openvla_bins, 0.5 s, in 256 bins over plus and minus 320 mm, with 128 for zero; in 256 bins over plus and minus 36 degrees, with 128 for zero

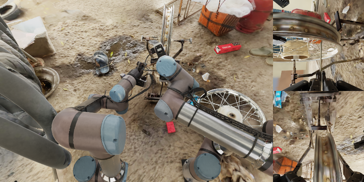R 158 -170 913, 15 -26 96, -99 -11 12, 87. L 48 -160 999, 47 -59 66, -8 71 70, 5. Camera 1092, 0 -53 -85

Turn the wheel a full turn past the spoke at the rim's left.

128 127 127 128 127 128 254 128 128 128 128 128 128 0
